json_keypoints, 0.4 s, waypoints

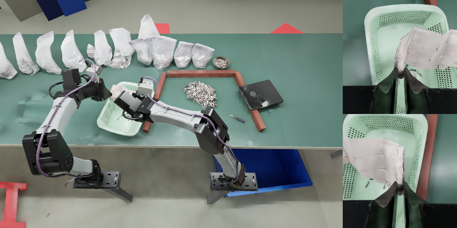R 314 116 147, 81 8 -58, -8 -97 -24, 8. L 364 270 169, 67 -48 -56, -43 -87 23, 8. Camera -189 -48 943, 50 2 -87, 2 -100 -2
{"right": {"points": [217.5, 106.5, 217.2, 315.4, 130.0, 150.5, 313.2, 102.5, 143.6]}, "left": {"points": [283.5, 327.7, 236.9, 358.1, 257.8, 172.4, 370.2, 282.7, 165.8]}}

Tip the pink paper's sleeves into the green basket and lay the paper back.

{"right": {"points": [231.3, 35.6, 250.4, 295.8, 65.9, 153.3, 293.8, 46.7, 148.0]}, "left": {"points": [279.6, 264.6, 257.3, 327.9, 210.2, 161.3, 333.1, 228.6, 155.6]}}
